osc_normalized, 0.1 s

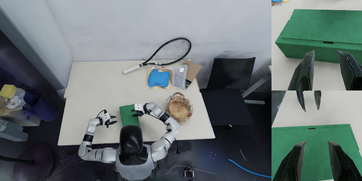R 287 -1 147, -4 84 -54, 100 5 0, 29. L 269 124 101, 27 -87 -41, -96 -29 -1, 30. Camera -118 -13 1174, 50 -2 -86, -5 -100 -1

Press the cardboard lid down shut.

done
